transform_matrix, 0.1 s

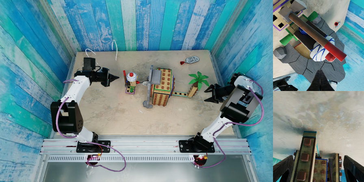R 292 -398 85, 18 55 -82, -98 19 -9, 60. L 370 162 194, 33 -78 -53, 69 -18 70, 0. Camera -152 25 943, 49 2 -87, 0 -100 -2
right matrix: -0.104 -0.978 0.179 0.292 -0.817 0.187 0.546 -0.398 -0.568 -0.089 -0.818 0.085; gripper: 0.060
left matrix: 0.642 0.691 0.332 0.370 0.597 -0.180 -0.781 0.162 -0.480 0.700 -0.529 0.194; gripper: 0.000

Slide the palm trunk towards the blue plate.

right matrix: -0.136 -0.983 0.124 0.306 -0.737 0.184 0.651 -0.381 -0.663 -0.003 -0.749 0.080
left matrix: 0.593 0.759 0.270 0.363 0.549 -0.136 -0.825 0.158 -0.590 0.637 -0.497 0.198
